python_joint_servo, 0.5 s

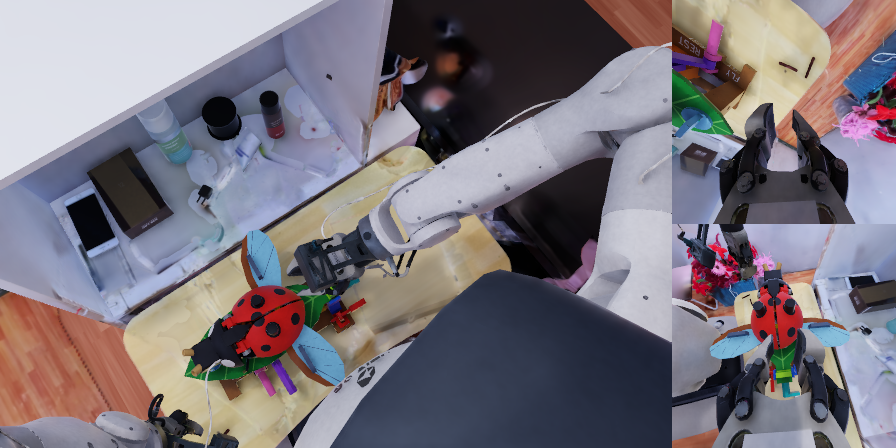R joints 8 -40 -50 -119 -23 -5 -5, 312 -12 248, 15 85 -50, 98 -17 0, 27. L joints -15 -66 90 -113 80 4 -1, 226 292 109, -7 -16 -98, -59 80 -9, 22. Camera 131 39 1150, 25 -17 -95, -57 -82 0
right.servo_j([0.133, -0.692, -0.872, -2.078, -0.396, -0.085, -0.092])
right.gripper.move(0.027)
left.servo_j([-0.255, -1.158, 1.571, -1.979, 1.390, 0.075, -0.009])
left.gripper.move(0.022)

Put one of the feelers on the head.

right.gripper.move(0.028)
left.servo_j([-0.061, -1.247, 1.572, -1.668, 1.527, 0.063, 0.307])
left.gripper.move(0.021)
